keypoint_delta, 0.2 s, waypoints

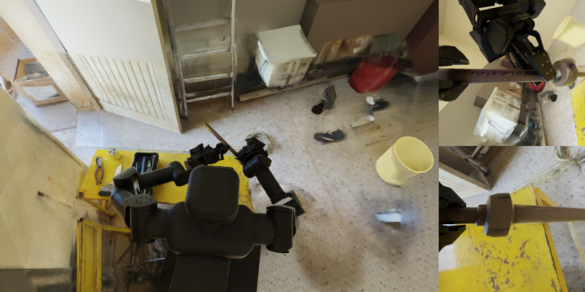R 122 1251 666, -43 84 31, -36 15 -92, 22. L 45 1126 664, 79 13 60, -59 38 71, 21. Camera 1370, 1 86 51, 100 -1 0

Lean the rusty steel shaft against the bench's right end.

R534493500472488486487481527 L532469497506503489482522519
